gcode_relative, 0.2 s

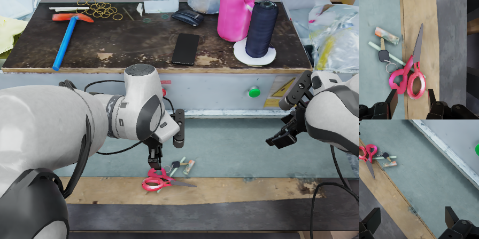R 430 -260 292, 28 36 -89, 78 -62 0, 88. L 415 76 147, -16 -7 -99, -99 3 15, 47. Camera -2 7 933, 59 0 -80, 0 -100 0

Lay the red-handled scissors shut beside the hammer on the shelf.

T2 G91 G1 X-8.4 Y-10.5 Z-21.5 A-1.3 B1.0 C-4.0 S46.3
